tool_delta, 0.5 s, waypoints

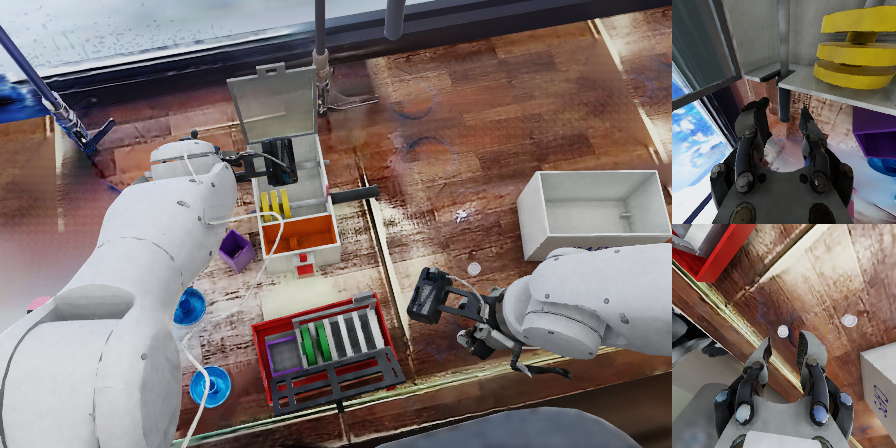R 193 841 186, -24 97 10, 39 -1 92, 35. L -175 824 414, -2 87 49, 17 48 -86, 38. Camera 898, 0 92 38, 100 0 0

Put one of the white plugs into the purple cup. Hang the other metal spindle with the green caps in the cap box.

R491498523500501500501 L501500500500500500499
